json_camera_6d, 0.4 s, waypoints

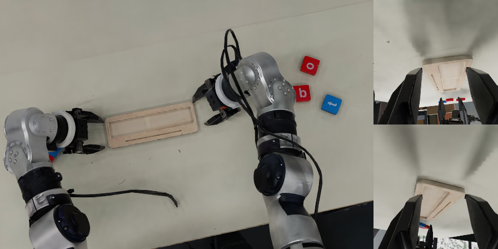R 31 -26 1018, -48 33 81, 45 89 -10, 45. L -167 19 1010, 51 7 86, -9 -99 14, 45. Camera 1013, 0 -24 -97
{"right": {"position": [0.031, -0.026, 1.018], "rotation": [0.755, -0.318, 0.573, 0.449, 0.888, -0.097], "gripper": 0.045}, "left": {"position": [-0.167, 0.019, 1.010], "rotation": [-0.854, 0.146, 0.500, -0.089, -0.987, 0.136], "gripper": 0.045}}

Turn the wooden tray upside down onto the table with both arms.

{"right": {"position": [0.031, -0.032, 1.021], "rotation": [0.877, -0.094, 0.472, 0.228, 0.945, -0.236], "gripper": 0.082}, "left": {"position": [-0.169, 0.012, 1.014], "rotation": [-0.881, 0.289, 0.374, -0.219, -0.951, 0.218], "gripper": 0.082}}
